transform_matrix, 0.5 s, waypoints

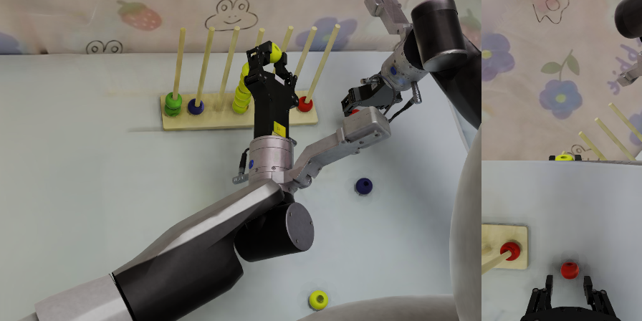R 540 -194 56, 20 3 -98, 9 -100 -1, 42. L 504 7 228, 99 -12 6, -5 -76 -64, 26. Camera 0 204 860, 47 -19 -86, -9 -98 16
right matrix: 0.976 0.087 0.201 0.540 0.083 -0.996 0.026 -0.194 0.203 -0.009 -0.979 0.056; gripper: 0.042
left matrix: -0.122 -0.048 0.991 0.504 -0.635 -0.764 -0.115 0.007 0.763 -0.643 0.062 0.228; gripper: 0.026

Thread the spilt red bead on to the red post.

right matrix: 0.982 0.087 0.165 0.541 0.086 -0.996 0.018 -0.196 0.166 -0.004 -0.986 0.053; gripper: 0.043
left matrix: -0.133 0.006 0.991 0.510 -0.618 -0.782 -0.079 0.003 0.775 -0.623 0.107 0.233; gripper: 0.020
